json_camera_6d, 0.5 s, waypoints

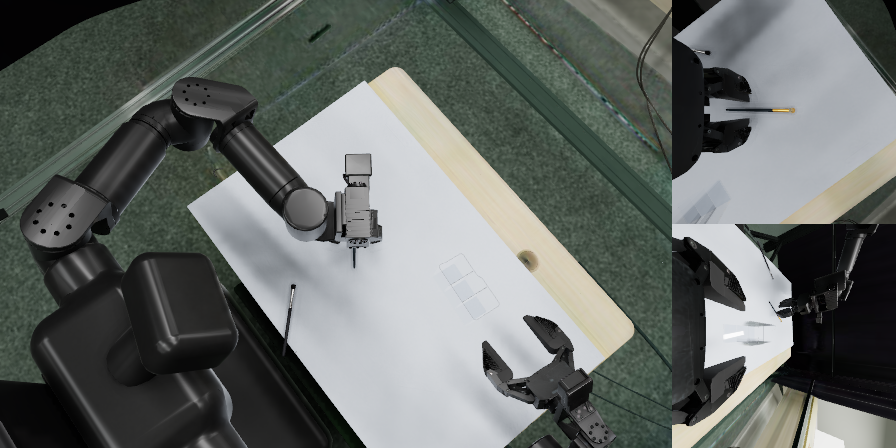R 310 190 1194, -48 -68 55, 86 -49 14, 82. L 39 29 1334, 0 19 98, 100 -1 0, 33. Camera 1325, 0 -28 -96
{"right": {"position": [0.310, 0.190, 1.194], "rotation": [-0.178, -0.540, -0.823, 0.859, -0.493, 0.138], "gripper": 0.082}, "left": {"position": [0.039, 0.029, 1.334], "rotation": [-0.007, -0.982, 0.189, 1.000, -0.007, -0.002], "gripper": 0.033}}

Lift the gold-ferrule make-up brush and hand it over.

{"right": {"position": [0.310, 0.190, 1.194], "rotation": [-0.178, -0.540, -0.823, 0.859, -0.493, 0.138], "gripper": 0.082}, "left": {"position": [0.039, 0.035, 1.348], "rotation": [-0.009, -0.981, 0.192, 1.000, -0.009, -0.002], "gripper": 0.017}}
